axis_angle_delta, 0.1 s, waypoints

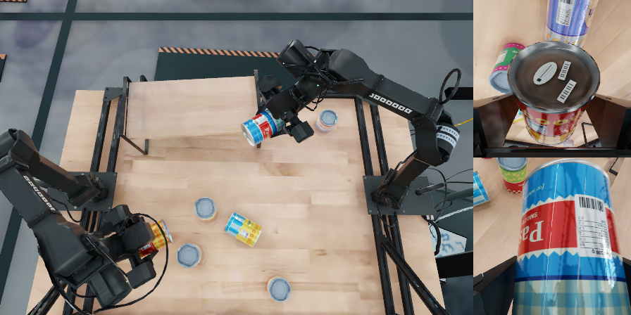R 151 -64 233, -25 58 -77, 83 54 13, 67. L -145 238 158, 22 -36 -91, 87 49 1, 67. Camera -173 21 899, 33 -1 -95, 1 -100 1

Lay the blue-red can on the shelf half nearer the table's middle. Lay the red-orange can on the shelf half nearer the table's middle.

right position: 1.9 6.0 1.0; rotation: 0.07 -0.06 -1.00 11.4; gripper: 4.0
left position: 6.0 -0.9 2.0; rotation: 0.21 0.13 -0.97 5.0; gripper: 4.0
